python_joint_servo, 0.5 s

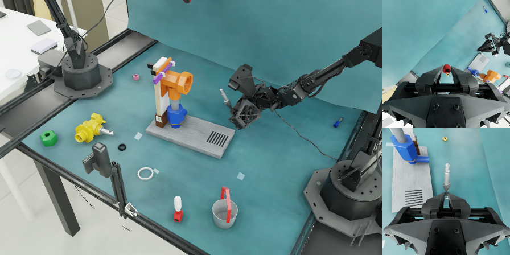R joints -15 3 51 -10 -15 -7, 107 -77 63, 18 74 -65, 97 -4 23, 6. L joints 41 -13 3 -2 76 -6, 232 182 317, 24 -35 -91, -71 -70 8, 22. Camera -682 -439 796, 61 40 -69, 55 -84 0
right.servo_j([-0.266, 0.057, 0.897, -0.181, -0.269, -0.123])
right.gripper.move(0.006)
left.servo_j([0.711, -0.233, 0.044, -0.041, 1.326, -0.099])
left.gripper.move(0.022)

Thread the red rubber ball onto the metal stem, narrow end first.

right.servo_j([-0.328, 0.187, 0.774, -0.164, -0.444, -0.037])
right.gripper.move(0.000)
left.servo_j([0.660, -0.297, 0.050, -0.090, 1.387, -0.500])
left.gripper.move(0.000)
